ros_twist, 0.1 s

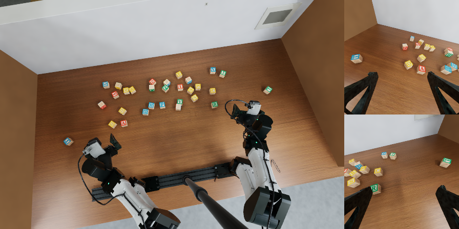R 289 -346 134, 88 -18 -44, -25 -96 -10, 100. L 244 377 136, 88 20 -43, 28 -95 13, 101. Camera 78 65 952, 28 -5 -96, -18 -98 0

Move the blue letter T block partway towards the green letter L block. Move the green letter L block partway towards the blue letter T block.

right_twist: {linear: {x: 0.054, y: -0.123, z: -0.043}, angular: {x: 0.19, y: 0.41, z: -0.35}}
right_gripper: {position: 0.092}
left_twist: {linear: {x: 0.004, y: 0.142, z: -0.048}, angular: {x: -0.16, y: 0.40, z: 0.26}}
left_gripper: {position: 0.092}
